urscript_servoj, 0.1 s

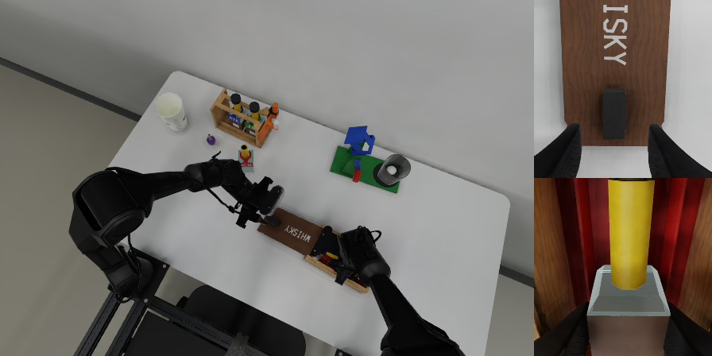R joints 31 105 -54 -13 50 -46, 255 -191 43, -1 -19 -98, 100 -9 0, 44. L joints -26 107 -57 -45 41 104, 277 58 67, -4 -51 -86, -100 9 -1, 40. Camera 109 -19 869, 31 14 -94, 42 -91 0
servoj([0.5388, 1.8359, -0.9343, -0.2202, 0.8736, -0.7942]) # right
rq_move(142) # right
servoj([-0.4557, 1.8657, -1.0025, -0.7811, 0.7209, 1.8116]) # left
rq_move(153) # left

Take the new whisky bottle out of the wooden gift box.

servoj([0.5415, 1.7782, -0.9742, -0.2039, 0.9698, -0.8176]) # right
rq_move(255) # right
